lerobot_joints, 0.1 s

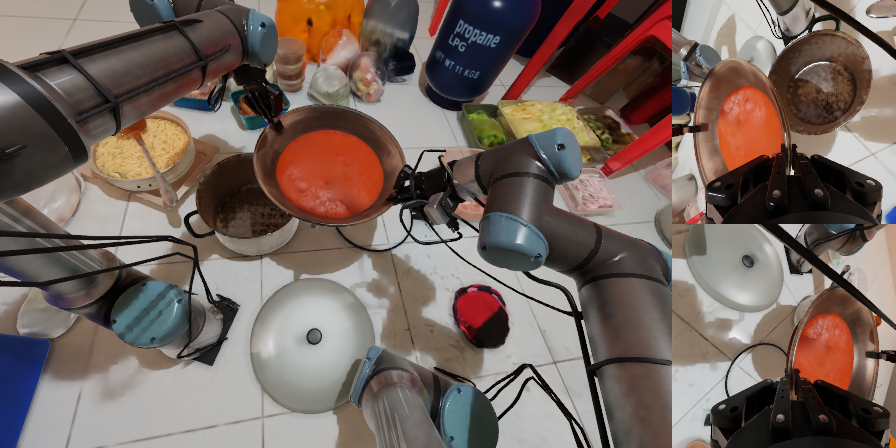R joints 84 -112 123 -108 -59 14, 377 -75 275, 16 50 -85, 27 81 52, 9. L joints 85 -85 97 -94 -121 15, 485 256 272, -17 -50 -85, 26 81 -52, 10. Camera 2 14 773, 47 3 -88, 29 -95 12
{"right_j1.pos": 83.7, "right_j2.pos": -112.2, "right_j3.pos": 123.2, "right_j4.pos": -107.7, "right_j5.pos": -59.4, "right_j6.pos": 13.9, "right_grip.pos": 10, "left_j1.pos": 84.6, "left_j2.pos": -84.9, "left_j3.pos": 97.0, "left_j4.pos": -94.1, "left_j5.pos": -120.9, "left_j6.pos": 14.8, "left_grip.pos": 12}

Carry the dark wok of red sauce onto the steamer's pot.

{"right_j1.pos": 103.0, "right_j2.pos": -110.4, "right_j3.pos": 124.3, "right_j4.pos": -121.5, "right_j5.pos": -63.2, "right_j6.pos": 35.5, "right_grip.pos": 0, "left_j1.pos": 96.8, "left_j2.pos": -87.3, "left_j3.pos": 97.2, "left_j4.pos": -85.2, "left_j5.pos": -118.8, "left_j6.pos": 28.6, "left_grip.pos": 0}
